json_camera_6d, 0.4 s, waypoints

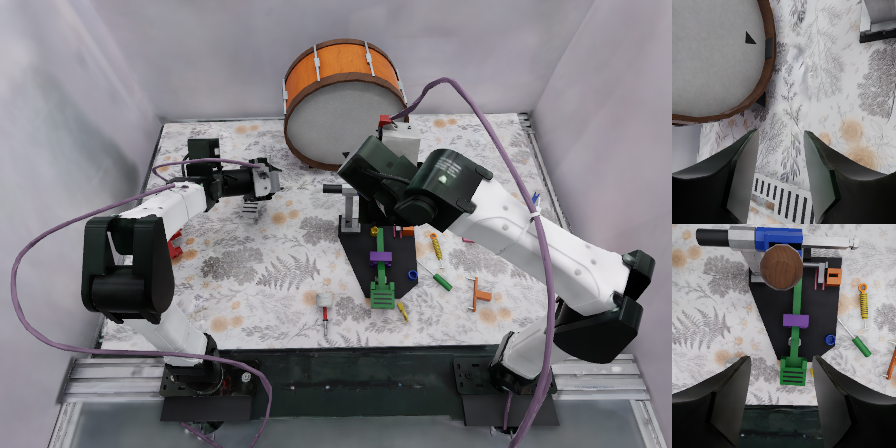R 88 -29 679, -1 -21 98, 100 1 1, 49. L -136 -106 894, 85 -14 50, 11 99 9, 37. Camera 853, -2 -51 -86
{"right": {"position": [0.088, -0.029, 0.679], "rotation": [0.012, -0.979, -0.206, 1.000, 0.009, 0.014], "gripper": 0.049}, "left": {"position": [-0.136, -0.106, 0.894], "rotation": [0.509, 0.020, -0.861, 0.113, 0.990, 0.090], "gripper": 0.037}}

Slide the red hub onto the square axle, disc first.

{"right": {"position": [0.095, -0.026, 0.675], "rotation": [0.025, -0.977, -0.212, 1.000, 0.028, -0.007], "gripper": 0.049}, "left": {"position": [-0.206, -0.108, 0.921], "rotation": [0.677, -0.149, -0.721, 0.204, 0.979, -0.012], "gripper": 0.038}}
